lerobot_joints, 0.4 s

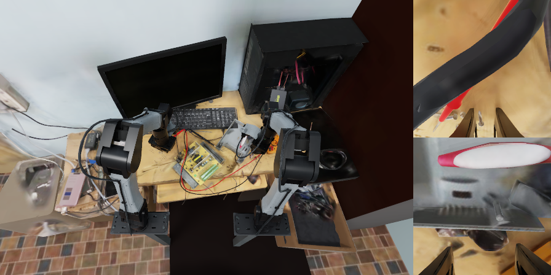R joints -5 102 64 -50 -6 -66, 313 -242 40, 4 10 -99, 87 -49 -1, 49. L joints -11 108 65 -48 0 10, 310 168 13, -1 1 -100, -36 -93 0, 17. Camera -145 -8 893, 51 -1 -86, 1 -100 2
{"right_j1.pos": -5.5, "right_j2.pos": 101.8, "right_j3.pos": 64.1, "right_j4.pos": -50.4, "right_j5.pos": -5.7, "right_j6.pos": -65.6, "right_grip.pos": 50, "left_j1.pos": -11.4, "left_j2.pos": 107.5, "left_j3.pos": 64.8, "left_j4.pos": -48.2, "left_j5.pos": 0.0, "left_j6.pos": 9.7, "left_grip.pos": 17}

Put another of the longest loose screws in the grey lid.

{"right_j1.pos": -5.5, "right_j2.pos": 101.8, "right_j3.pos": 64.1, "right_j4.pos": -50.4, "right_j5.pos": -5.7, "right_j6.pos": -65.6, "right_grip.pos": 50, "left_j1.pos": -11.4, "left_j2.pos": 107.5, "left_j3.pos": 64.8, "left_j4.pos": -48.2, "left_j5.pos": 0.0, "left_j6.pos": 9.7, "left_grip.pos": 0}
